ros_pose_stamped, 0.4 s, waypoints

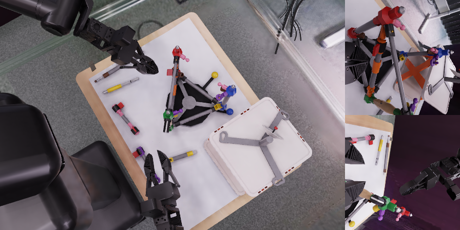R 276 -83 213, 30 92 -25, 92 -21 32, 27. L 416 164 213, 48 -63 -61, -81 -59 -2, 0. Camera 270 -193 1102, 13 21 -97, 85 -53 0
right_pose: {position: {x: 0.2758, y: -0.0830, z: 0.2130}, orientation: {x: -0.552, y: -0.564, z: -0.549, w: 0.273}}
right_gripper: {position: 0.0271}
left_pose: {position: {x: 0.4162, y: 0.1639, z: 0.2135}, orientation: {x: 0.799, y: -0.411, z: 0.396, w: 0.190}}
left_gripper: {position: 0.0000}

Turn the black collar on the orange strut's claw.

right_pose: {position: {x: 0.2762, y: -0.0825, z: 0.2134}, orientation: {x: -0.555, y: -0.561, z: -0.550, w: 0.272}}
right_gripper: {position: 0.0285}
left_pose: {position: {x: 0.4223, y: 0.1596, z: 0.2197}, orientation: {x: 0.763, y: -0.471, z: 0.428, w: 0.112}}
left_gripper: {position: 0.0005}
